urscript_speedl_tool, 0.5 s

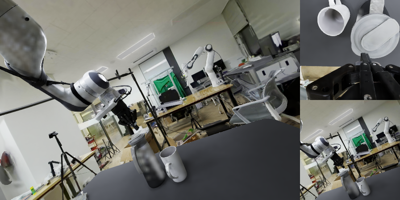R -124 97 565, 24 97 8, -89 19 41, 0. Camera 375, 0 0 100, 90 44 0

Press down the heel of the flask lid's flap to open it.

speedl(in_tool([0.008, 0.006, 0.036, 0.00, 0.00, 0.00]), a=5)
rq_move(255)
